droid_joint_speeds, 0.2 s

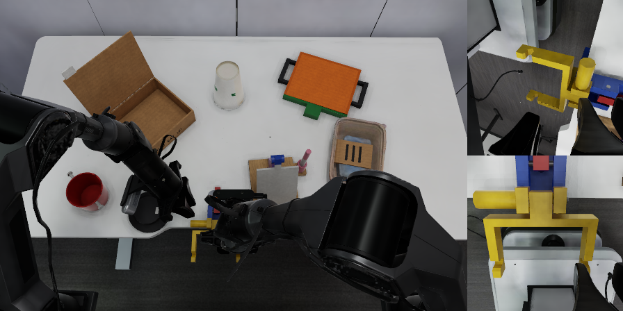R joints 67 125 -59 -4 28 70, 136 -1 77, 1 0 -100, 0 -100 0, 26. L joints -18 124 -50 -49 41 -69, 210 109 82, -33 -43 -84, 93 -1 -37, 19. Camera 10 -2 857, 39 2 -92, 1 -100 -1

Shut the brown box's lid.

[-0.14, -0.17, 0.13, -0.03, -0.03, -0.07, 0.79, 0.08, -0.11, -0.07, 0.24, 0.04, -0.07, 0.52]
